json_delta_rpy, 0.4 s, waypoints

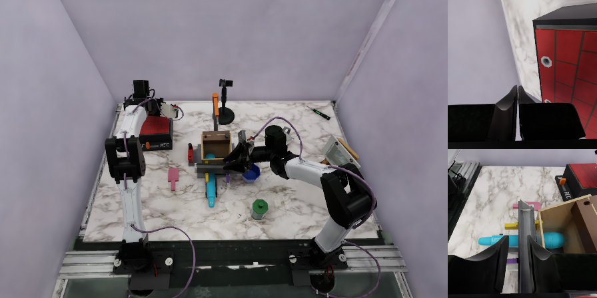R 306 14 174, -3 99 -13, 100 3 1, 26. L 647 344 113, 67 -16 -72, -71 12 -69, 0. Camera -158 45 954, 56 -2 -83, -2 -100 2

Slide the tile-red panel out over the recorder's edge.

{"right": {"position": {"x": 0.0, "y": -0.1, "z": 0.9}, "rotation": {"roll": 0.0, "pitch": 0.4, "yaw": -0.1}, "grip": 0.31}, "left": {"position": {"x": 4.6, "y": 4.8, "z": 0.6}, "rotation": {"roll": 1.8, "pitch": -0.9, "yaw": 0.5}}}
